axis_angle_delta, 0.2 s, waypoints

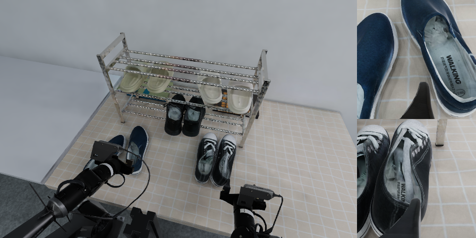R 235 -165 117, 91 0 -42, 1 -100 3, 83. L 214 295 127, 73 4 -68, 1 -100 -5, 67. Camera -96 -20 789, 65 18 -74, 27 -96 0

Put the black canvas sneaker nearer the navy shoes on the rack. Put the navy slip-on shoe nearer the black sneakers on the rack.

right position: -0.2 4.2 -0.3; rotation: -0.18 -0.90 -0.39 0.8; gripper: 8.2
left position: 1.4 -0.8 0.1; rotation: -0.44 0.46 0.77 5.5; gripper: 4.2
